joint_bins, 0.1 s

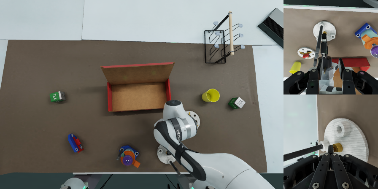R joints 18 16 11 -126 17 93 -72, 247 -167 34, -79 -5 -61, 61 3 -79, 0. L joints -65 0 -25 -111 30 109 82, 163 -140 246, 46 3 -88, -4 100 1, 36. Camera 458 11 882, 15 -2 -99, 1 -100 2

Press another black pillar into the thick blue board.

128 128 128 128 128 128 128 0 129 130 129 125 131 137 132 104
